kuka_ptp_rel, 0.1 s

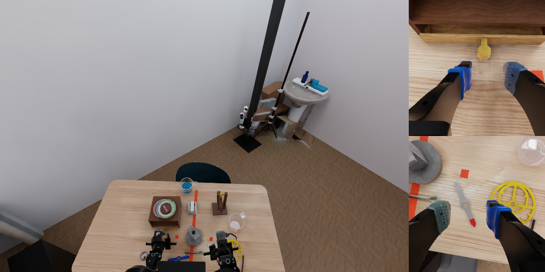R joints -25 48 -12 133 29 -29 -47, 194 -144 163, 52 9 -85, 17 -99 0, 40. L joints 12 -11 7 82 -14 5 12, 269 166 43, 76 1 -65, 2 -100 1, 35. Camera -54 -70 1204, 71 1 -71, 2 -100 1

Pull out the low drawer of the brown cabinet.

R: PTP_REL {A1 0.00, A2 -0.08, A3 0.00, A4 0.00, A5 -0.08, A6 0.00, A7 0.00}
R: GRIP(39.7)
L: PTP_REL {A1 -0.19, A2 -0.03, A3 0.06, A4 -0.43, A5 -0.10, A6 -0.08, A7 -0.21}
L: GRIP(34.4)
